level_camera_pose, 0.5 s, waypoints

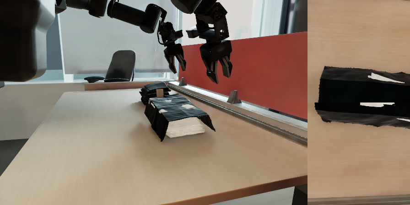R 227 67 702, 33 89 32, 88 -41 25, 40. L 127 66 1045, 31 94 -14, -92 27 -27, 40. Camera 296, 0 22 98, 100 0 0
R557517426533589532588459525040 L532517511531594486408527473040

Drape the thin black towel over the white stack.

R556516426532589533587459525040 L532516511531594486407526473040
